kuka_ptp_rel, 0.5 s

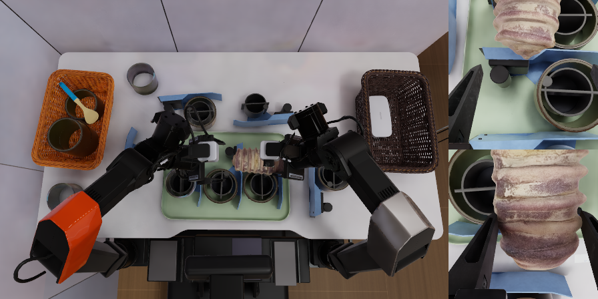R joints 28 103 -92 63 21 -56, 260 -125 130, 2 43 -90, 100 -7 -1, 64. L joints -36 101 -74 23 -38 39, 255 18 145, 0 -78 -62, -100 -2 1, 89. Camera 145 4 847, 20 1 -98, 1 -100 -1

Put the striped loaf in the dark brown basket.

R: PTP_REL {A1 -12.79, A2 -4.46, A3 2.73, A4 0.52, A5 -1.22, A6 6.01}
R: GRIP(22.9)
L: PTP_REL {A1 7.77, A2 -6.54, A3 8.67, A4 -4.24, A5 5.95, A6 -11.40}
L: GRIP(80.1)
